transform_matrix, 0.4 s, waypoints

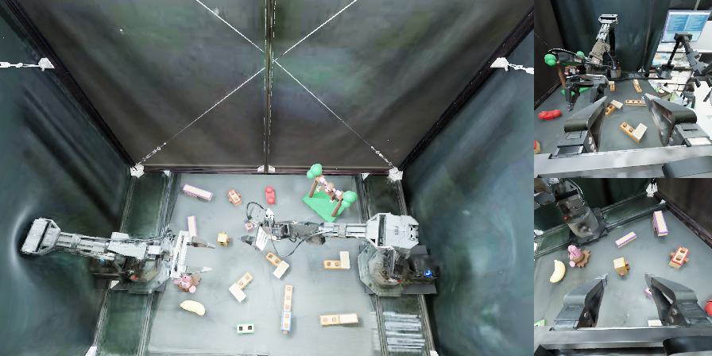R 110 85 148, 16 84 -52, 94 -29 -17, 62. L -15 177 253, -7 -100 -4, -99 6 8, 62. Camera -223 8 1241, 45 -1 -89, 1 -100 2
right matrix: 0.290 0.943 0.161 0.110 0.465 -0.286 0.838 0.085 0.836 -0.168 -0.522 0.148; gripper: 0.062
left matrix: 0.081 -0.994 -0.067 -0.015 -0.041 0.064 -0.997 0.177 0.996 0.084 -0.036 0.253; gripper: 0.062

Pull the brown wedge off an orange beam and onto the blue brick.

right matrix: 0.273 0.934 0.230 0.115 0.496 -0.342 0.798 0.064 0.824 -0.104 -0.557 0.175
left matrix: 0.076 -0.994 -0.073 -0.017 -0.165 0.059 -0.985 0.168 0.983 0.087 -0.159 0.253
